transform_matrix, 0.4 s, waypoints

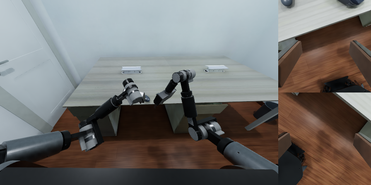R 594 -149 93, 21 16 -97, 61 -79 0, 74. L 623 20 93, 40 -12 -91, -29 -96 0, 56. Base. Head 0 42. Camera 131 -1 625, 75 1 -66, 1 -100 0
right matrix: 0.762 0.615 0.205 0.594 0.593 -0.789 0.161 -0.149 0.261 -0.001 -0.965 0.093; gripper: 0.074
left matrix: 0.867 -0.292 0.404 0.623 -0.264 -0.956 -0.125 0.020 0.423 0.002 -0.906 0.093; gripper: 0.056
base: 0.000 0.000 0.000
head: 0.000 0.730

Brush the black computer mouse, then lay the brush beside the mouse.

right matrix: 0.762 0.614 0.205 0.594 0.593 -0.789 0.160 -0.149 0.260 0.000 -0.965 0.093
left matrix: 0.867 -0.293 0.404 0.623 -0.265 -0.956 -0.126 0.020 0.423 0.002 -0.906 0.093; gripper: 0.055
base: 0.019 0.004 0.000
head: 0.000 0.729
